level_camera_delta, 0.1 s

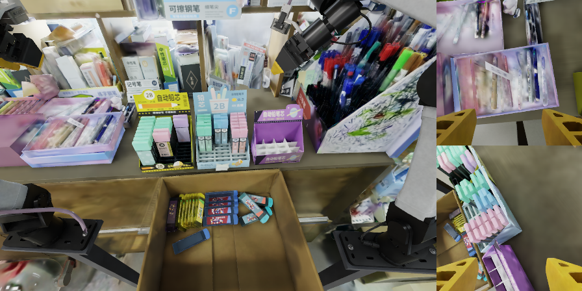R 158 233 512, -66 74 9, 42 27 87, 52. L -452 184 444, 1 88 48, 100 1 -4, 51. Camera 492, -1 72 69, 100 2 0

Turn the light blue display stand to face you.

R489510497496498500501 L500500500500500500501
